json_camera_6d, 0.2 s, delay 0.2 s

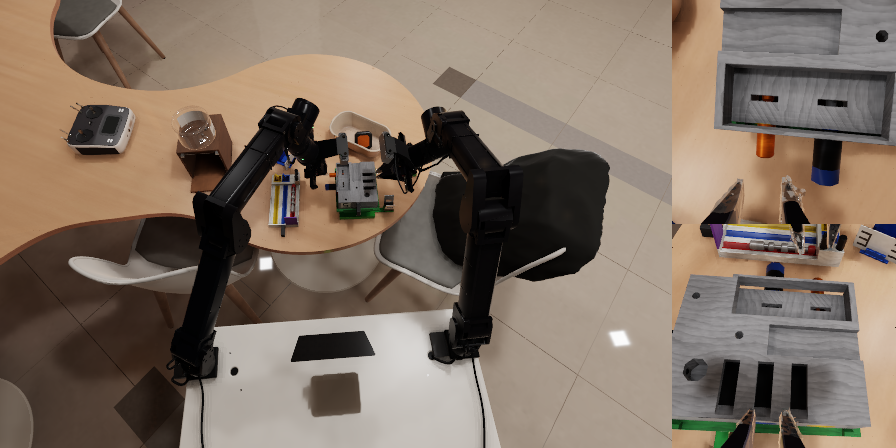R 118 -133 980, -77 32 56, -4 -89 46, 13. L -32 -148 999, 39 27 88, 6 95 -31, 20. Camera 927, -1 -47 -88
{"right": {"position": [0.118, -0.133, 0.980], "rotation": [-0.640, -0.329, -0.694, -0.036, -0.890, 0.455], "gripper": 0.013}, "left": {"position": [-0.032, -0.148, 0.999], "rotation": [0.919, -0.176, -0.353, 0.061, 0.948, -0.313], "gripper": 0.020}}

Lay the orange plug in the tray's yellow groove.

{"right": {"position": [0.116, -0.131, 0.977], "rotation": [-0.629, -0.348, -0.696, -0.034, -0.881, 0.471], "gripper": 0.014}, "left": {"position": [-0.026, -0.148, 1.007], "rotation": [0.922, -0.162, -0.351, 0.052, 0.951, -0.304], "gripper": 0.020}}
